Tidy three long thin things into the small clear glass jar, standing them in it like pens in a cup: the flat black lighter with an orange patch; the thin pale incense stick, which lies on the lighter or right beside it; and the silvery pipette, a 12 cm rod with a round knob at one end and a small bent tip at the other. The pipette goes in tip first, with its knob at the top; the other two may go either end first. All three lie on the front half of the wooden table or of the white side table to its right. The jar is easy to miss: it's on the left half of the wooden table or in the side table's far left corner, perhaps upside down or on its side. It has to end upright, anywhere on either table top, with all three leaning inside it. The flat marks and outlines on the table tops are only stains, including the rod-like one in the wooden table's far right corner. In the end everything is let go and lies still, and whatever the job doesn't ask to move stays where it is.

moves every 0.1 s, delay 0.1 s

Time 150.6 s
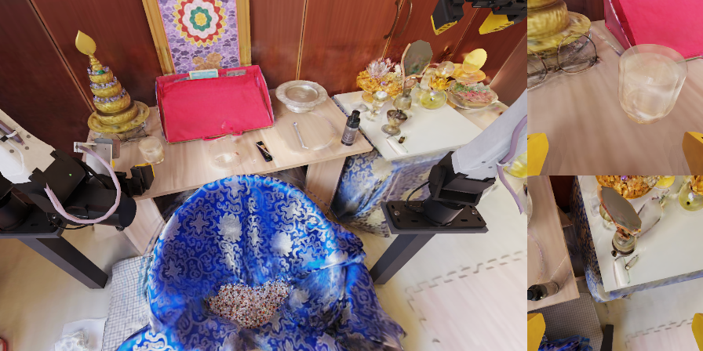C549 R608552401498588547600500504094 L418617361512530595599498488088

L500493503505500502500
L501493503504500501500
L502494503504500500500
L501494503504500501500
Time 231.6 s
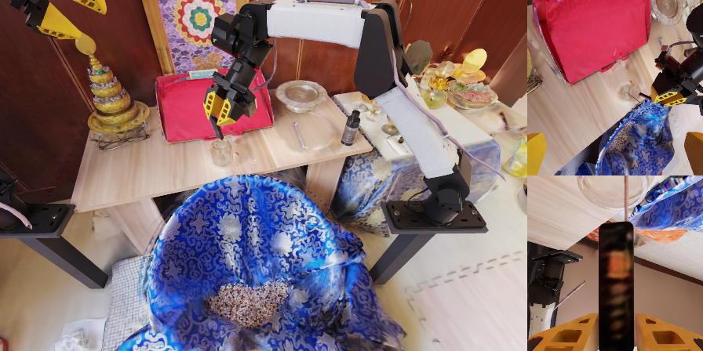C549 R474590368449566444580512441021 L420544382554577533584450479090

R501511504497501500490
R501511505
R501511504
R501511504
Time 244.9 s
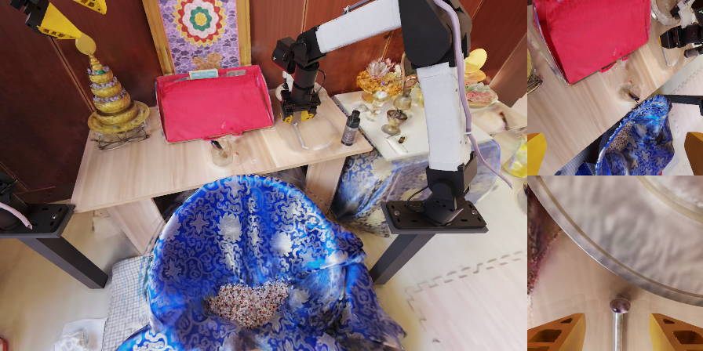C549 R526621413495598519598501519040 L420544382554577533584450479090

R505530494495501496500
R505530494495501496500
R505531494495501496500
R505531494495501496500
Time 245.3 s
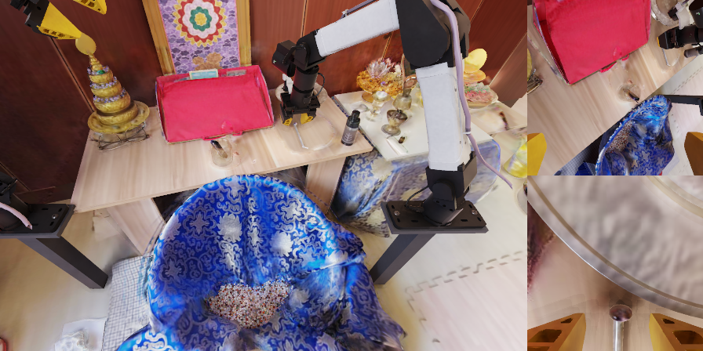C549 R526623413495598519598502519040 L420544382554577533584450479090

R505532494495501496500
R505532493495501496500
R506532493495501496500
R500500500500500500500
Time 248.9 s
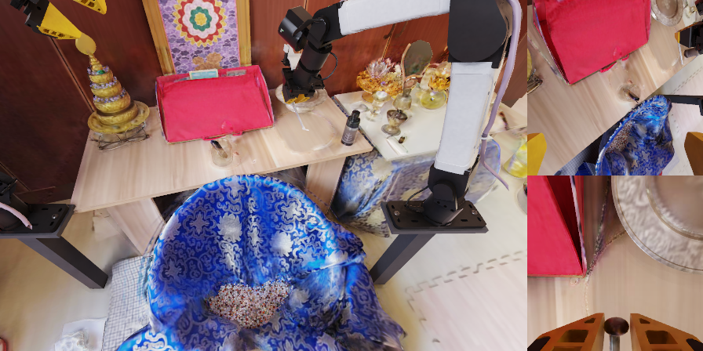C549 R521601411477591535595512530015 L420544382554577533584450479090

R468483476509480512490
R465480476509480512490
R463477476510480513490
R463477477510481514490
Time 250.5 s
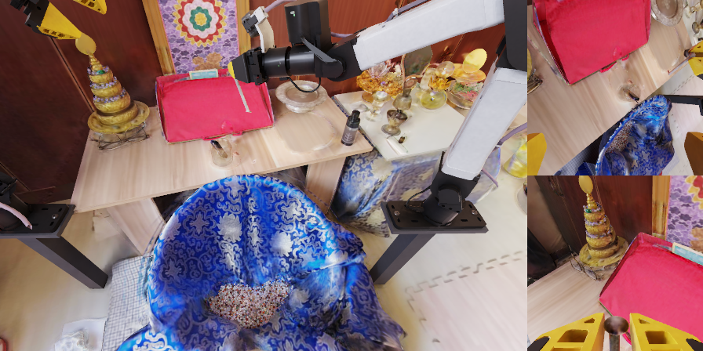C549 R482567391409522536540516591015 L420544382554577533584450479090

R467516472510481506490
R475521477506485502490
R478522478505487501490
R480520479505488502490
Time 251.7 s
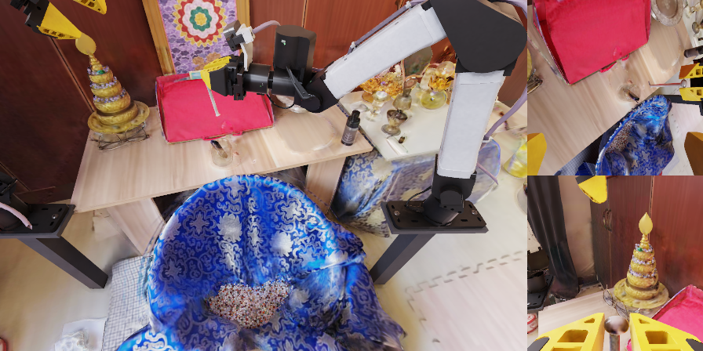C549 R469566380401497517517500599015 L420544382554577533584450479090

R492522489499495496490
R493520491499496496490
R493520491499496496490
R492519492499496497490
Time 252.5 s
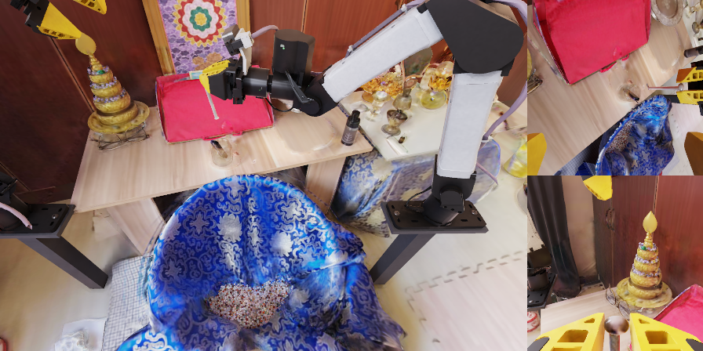C549 R469567379401497516516500599015 L420544382554577533584450479090

R492520492498496496490
R493519493498496496490
R493520493498496496490
R492519492498496496490
R492519492498496496490
R493519492498496496490
R493520493498496496490
R493519493498496496490
R493520493498496496490
R492520492498496496490
R493520493498496496490
R493519493498496496490
R493520492498496496490
R493519493498496496490
R493519493498496496490
R493519493498496496490
R493520493498496496490
R495518493498496497490
R498513495498498498490
R501508496498498499490
R500506496
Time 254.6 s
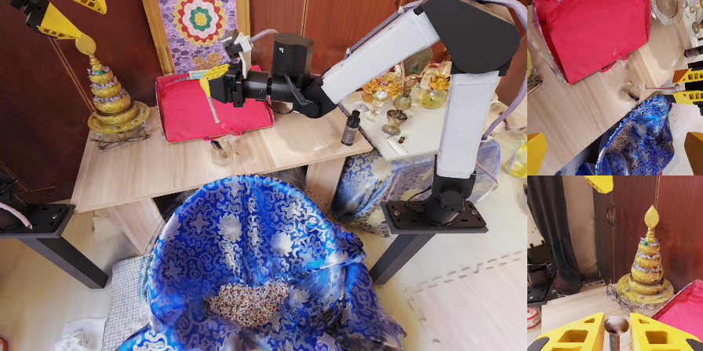C549 R469569379401498516516500599015 L420544382554577533584450479090

R500506496498498500490
R499508496497498501490
R499511496496498500490
R499512497496498499490
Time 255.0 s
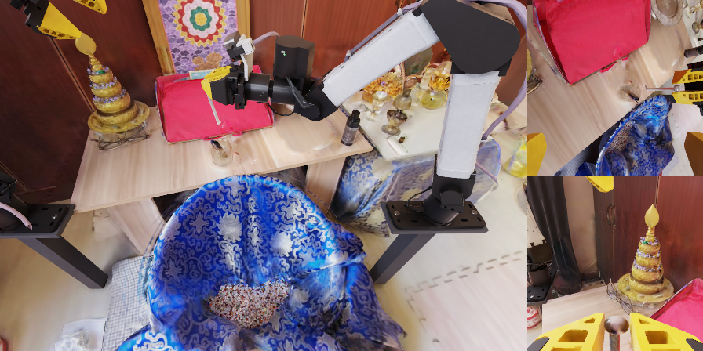C549 R469570378401498516516500599015 L420544382554577533584450479090

R498515497495498499490
R498516497495498499490
R498519497495498498490
R498521497495498498490
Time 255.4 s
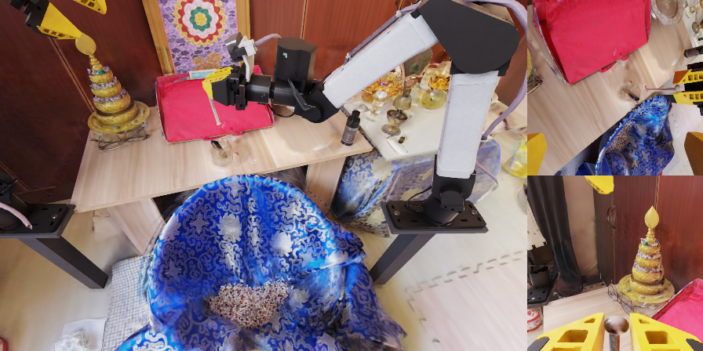C549 R470570378401496516516501599015 L420544382554577533584450479090

R498521497495498498490
R497521497495498498490
R497521497495498498490
R497519497495498498490
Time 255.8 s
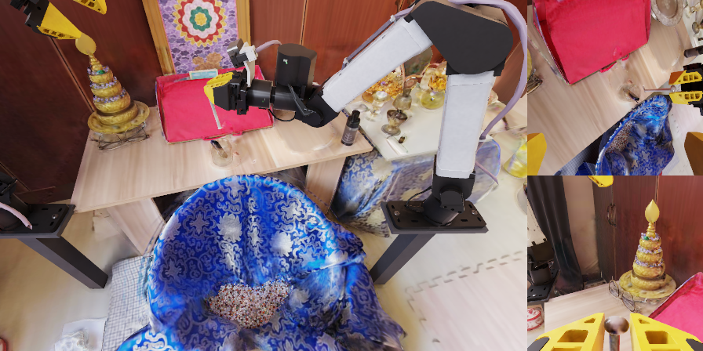C549 R470573378401496516515502599015 L420544382554577533584450479090

R498520497495498498490
R498519497495498498490
R498521497495498498490
R498519497495498498490
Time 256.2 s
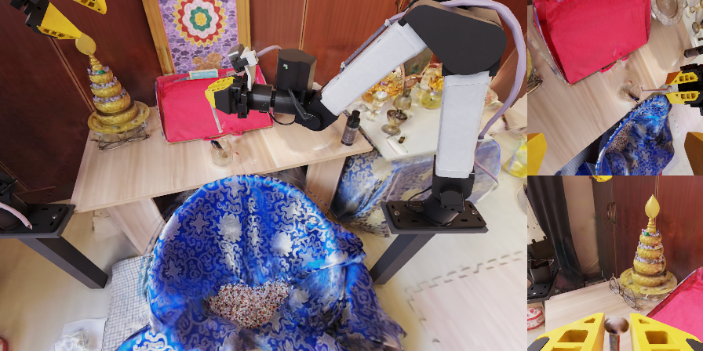C549 R470576378401497516515504599015 L420544382554577533584450479090

R498519497495498497490
R498519497496498498490
R498519497496498498490
R498522497496498497490
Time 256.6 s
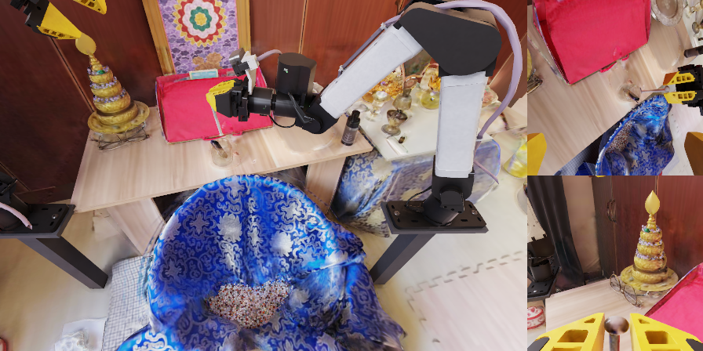C549 R471578377401497516515505599015 L420544382554577533584450479090

R498522497496498497490
R498520497496498498490
R499520497496498498490
R499521496496498498490
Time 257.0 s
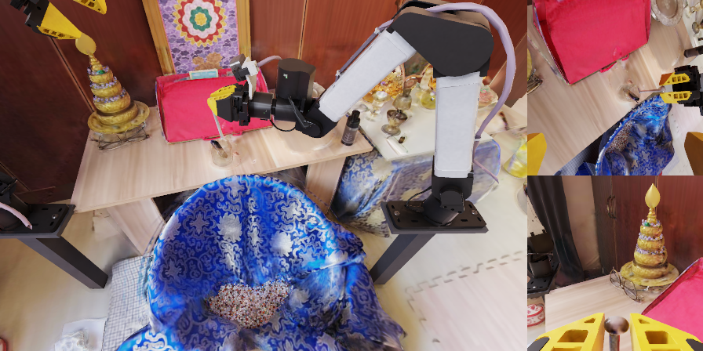C549 R471581377401498516515505599015 L420544382554577533584450479090

R499520496496498498490
R499521496497498498490
R499520496497498498490
R500520496497498498490
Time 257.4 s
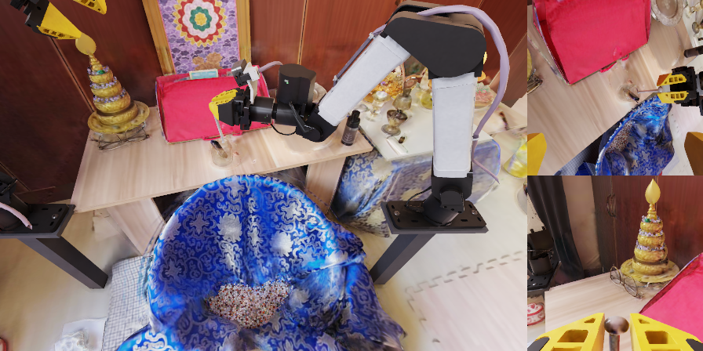C549 R472583377401497516515505599015 L420544382554577533584450479090

R500521496497498498490
R500521496497498498490
R499521496497498497490
R499521496497498497490
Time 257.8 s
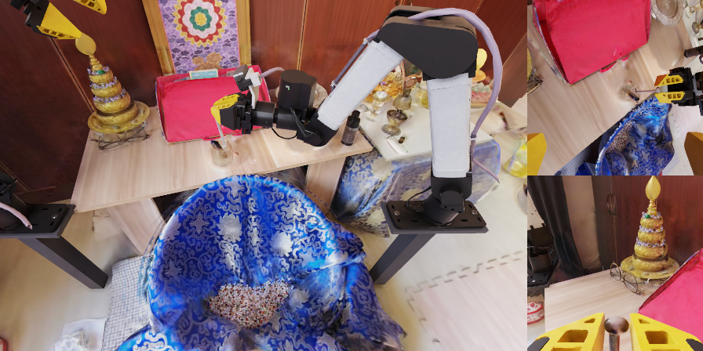C549 R472586377401497516516505599015 L420544382554577533584450479090

R499520496498498498490
R499520496498498498490
R500521496497498497490
R500520496498498497490
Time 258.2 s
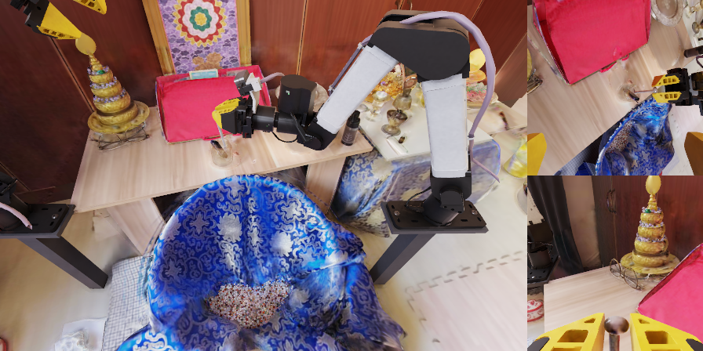C549 R473589377401498516516505599015 L420544382554577533584450479090

R499519496498498498490
R499520496498498498490
R500522496498498497490
R500520496498498497490
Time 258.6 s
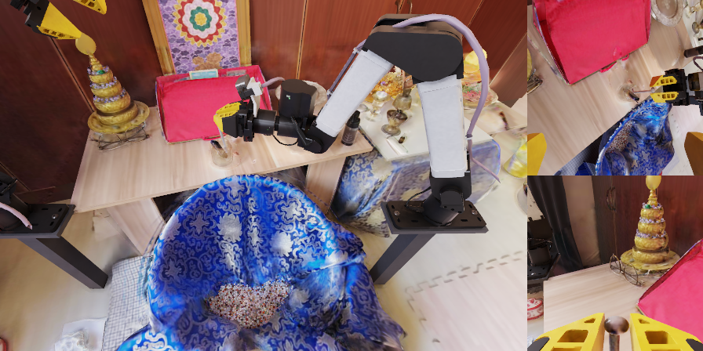C549 R473591376401498516516505599015 L420544382554577533584450479090

R499518496
R498516497499499499490
R498515497
R498515497
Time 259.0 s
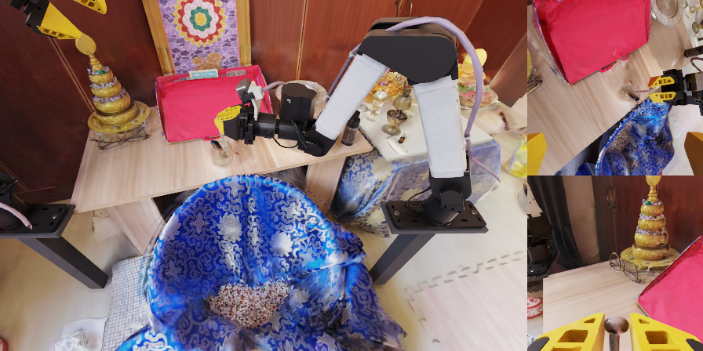C549 R473593376401498516516505599015 L420544382554577533584450479090

R498513496499498498490
R498512496
R498510497
R498507497
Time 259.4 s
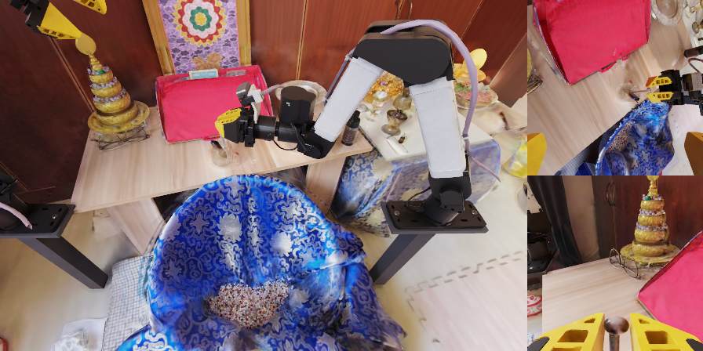C549 R473595376401498516516506599015 L420544382554577533584450479090

R498506497
R498506497
R498506497
R498504497
R499502497
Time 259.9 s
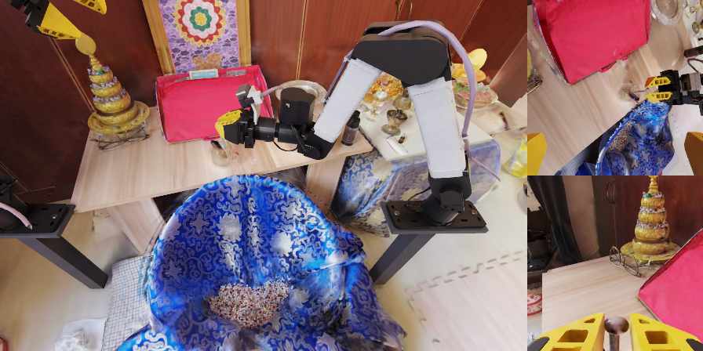C549 R473596376401499515515506599015 L420544382554577533584450479090

R499502498
R499502498
R499502498
R499502498
R499502498
R499502498
R499502499
R499502499
R499502499
R499502499
R499502499
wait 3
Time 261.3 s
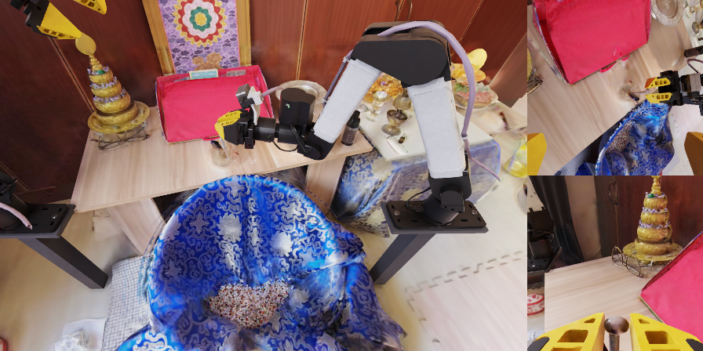C549 R473596375401499514514506599015 L420544382554577533584450479090

R499501500
R499500500
R499500500500500500537
R499500500500500500537
R500499501500500500524
R500493503
R500491503
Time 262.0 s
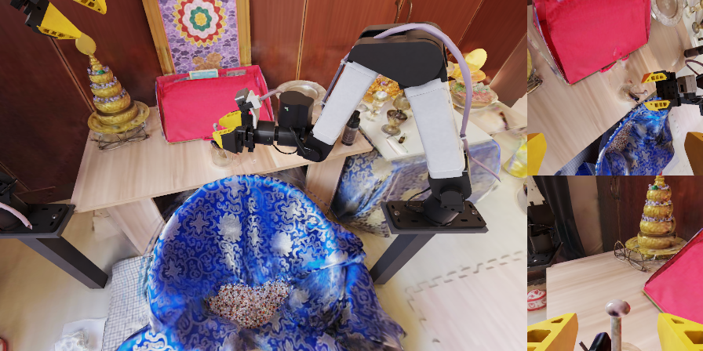C549 R473598374401501513513506599050 L420544382554577533584450479090

R500491504
R502486504501501503500
R503480504502501504500
R507473503502502504500
R512466502502502504500
R523455501502502504500
R530443501502502505500
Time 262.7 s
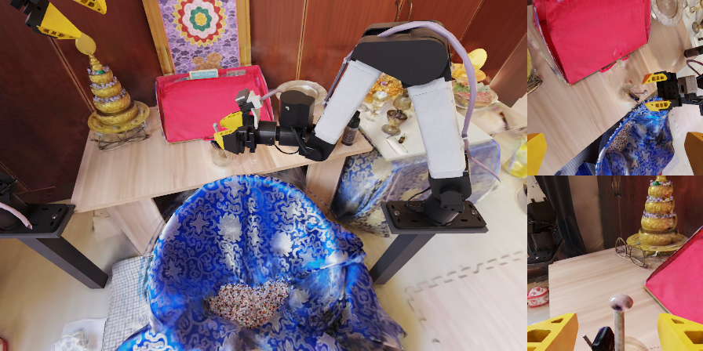C549 R474598373401503513513507599050 L420544382554577533584450479090

R535438501503502506500
R537439502502502505500
R535448505502502504500
R531454504502502504500
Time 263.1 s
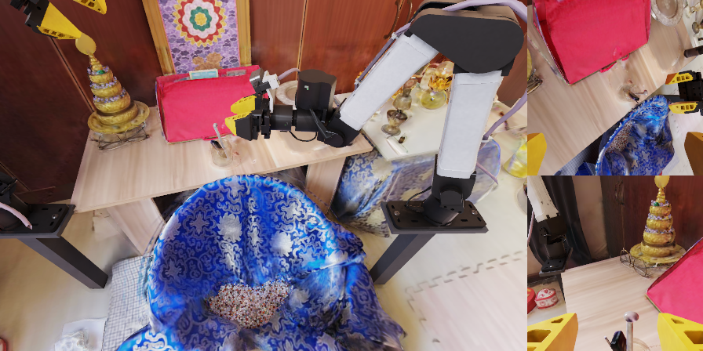C549 R483584371401503512512507599050 L420544382554577533584450479090

R522466504502502505500
R515477504502502504500
R510485506501502503500
R510486506501503503500
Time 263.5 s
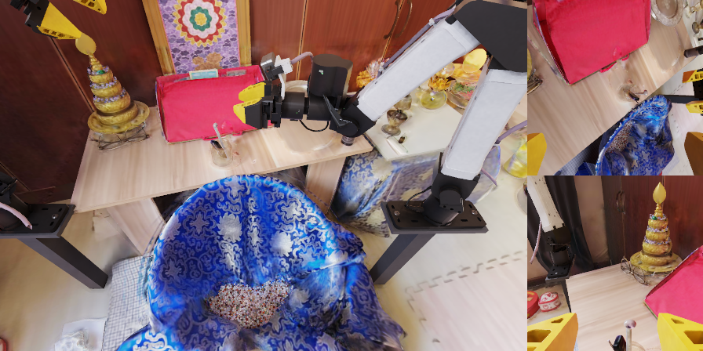C549 R487578371401502511511507599050 L420544382554577533584450479090

R510485507501503503500
R510486507501503503500
R510485507501503503500
R510485507502503504500
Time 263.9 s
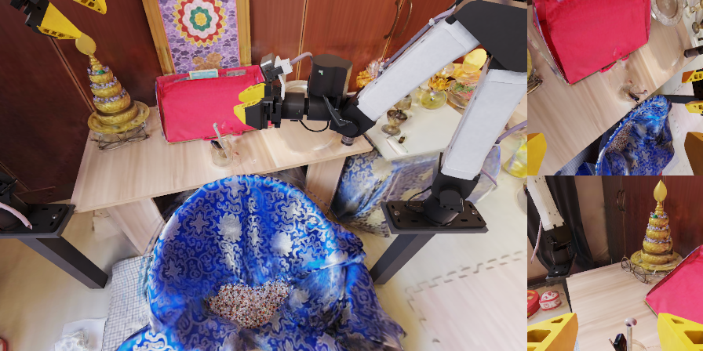C549 R487578370401502511511507599050 L420544382554577533584450479090

R510485507502503504500
R510484507502503504500
R509484507502503504500
R509484507502503504500
R509484507502503504500
R509484507502503504500
R509484507502503504500
R508485506502503503500
R505488503501502503500
R503494502
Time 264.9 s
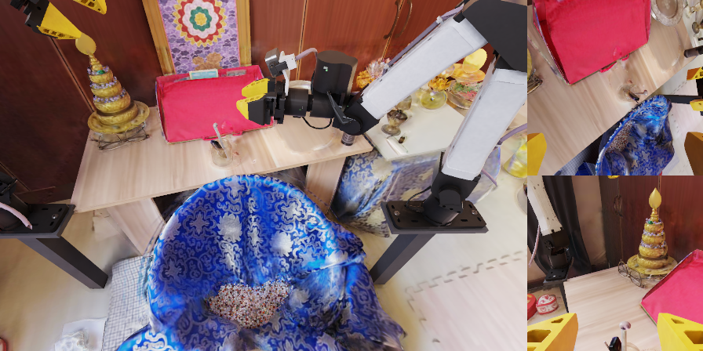C549 R489575372401499513513506599050 L420544382554577533584450479090

R502500502
R502500502
R502499503
R501499502
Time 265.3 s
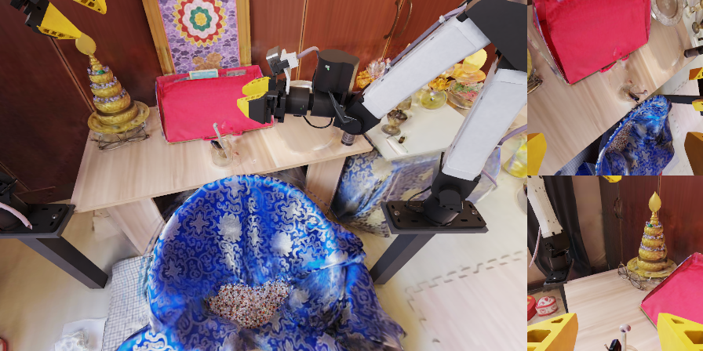C549 R489575372401499513513505599050 L420544382554577533584450479090

R501499502
R501499502
R501499502
R501499502
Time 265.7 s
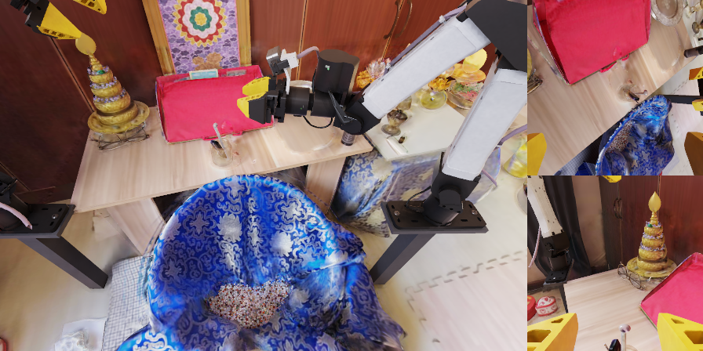C549 R489575372401499513513505599050 L420544382554577533584450479090

R501499502
R501499502
R501499502
hold
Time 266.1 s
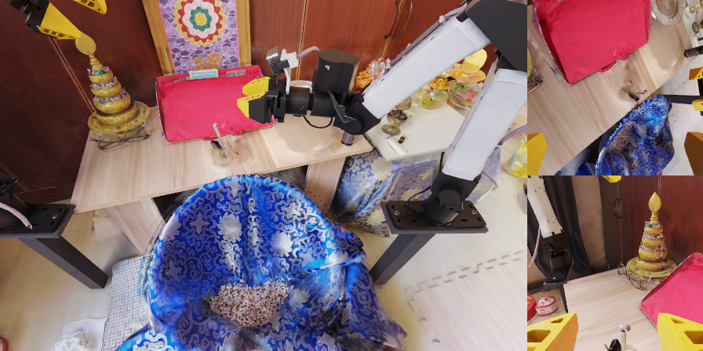C549 R489574372401499513513505599050 L420544382554577533584450479090

hold
hold
hold
hold
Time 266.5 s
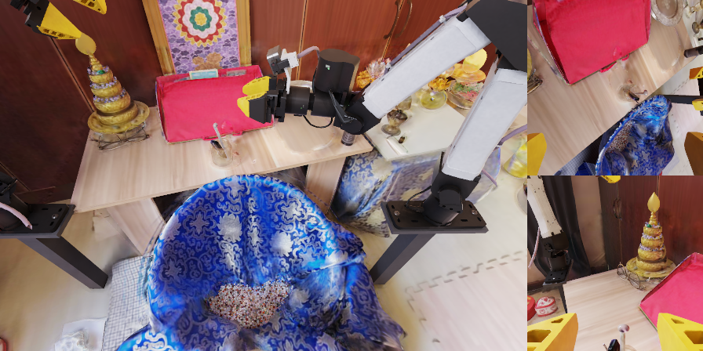C549 R489574372401499513513506599050 L420544382554577533584450479090

done
